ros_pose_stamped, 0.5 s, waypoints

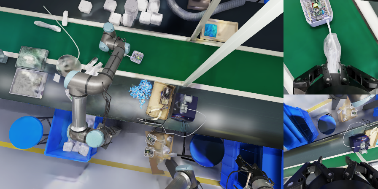R 374 -442 428, 48 1 -87, -1 100 1, 88. L 724 702 16, 0 0 -100, -98 21 0, 40. Camera 271 163 1338, 14 9 -99, 50 -87 0
right_pose: {position: {x: 0.3742, y: -0.4418, z: 0.4278}, orientation: {x: -0.003, y: 0.968, z: 0.004, w: 0.250}}
right_gripper: {position: 0.0876}
left_pose: {position: {x: 0.7236, y: 0.7023, z: 0.0161}, orientation: {x: -0.629, y: 0.777, z: -0.001, w: 0.002}}
left_gripper: {position: 0.0399}

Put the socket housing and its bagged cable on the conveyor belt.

left_pose: {position: {x: 0.7229, y: 0.7019, z: 0.0107}, orientation: {x: -0.628, y: 0.778, z: -0.001, w: 0.001}}
left_gripper: {position: 0.0001}
